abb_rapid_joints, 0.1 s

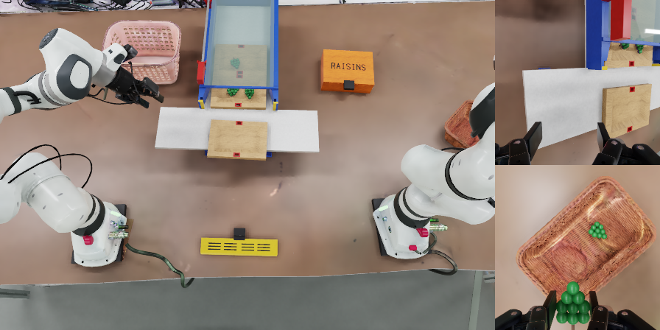R joints -46 -16 0 -147 -3 131 45, 298 -833 225, -1 -3 -100, -100 -4 1, 40. L joints -48 -37 26 -161 -22 138 -5, 328 300 268, -3 -53 -85, -5 -85 53, 66. Camera -304 -4 1267, 38 1 -93, -2 -100 -1
T_ROB_R: MoveAbsJ [-45.7,-16.2,0.3,-146.6,-2.9,130.7,45.0], vmax, fine, tool0;
T_ROB_R: g_MoveTo 40.2;
T_ROB_L: MoveAbsJ [-47.5,-36.6,25.8,-160.8,-21.6,137.5,-4.7], vmax, fine, tool0;
T_ROB_L: g_MoveTo 65.6;

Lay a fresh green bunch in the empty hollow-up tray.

T_ROB_R: MoveAbsJ [-45.5,-16.3,0.3,-145.8,-1.0,129.1,43.0], vmax, fine, tool0;
T_ROB_R: g_MoveTo 40.3;
T_ROB_L: g_MoveTo 65.4;
